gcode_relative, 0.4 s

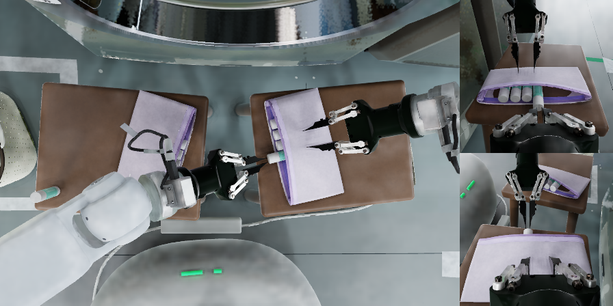R 459 -196 288, -17 68 -71, 97 25 0, 30. L 414 -110 266, 20 -81 -55, -97 -24 0, 7. Camera 452 -2 956, -3 -6 -100, 0 -100 6

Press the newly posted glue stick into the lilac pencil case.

T1 G91 G1 X0.0 Y0.0 Z0.0 A0.0 B0.0 C0.0 S29.8
T2 G91 G1 X3.4 Y-14.0 Z0.3 A-0.3 B-0.1 C-0.1 S6.2
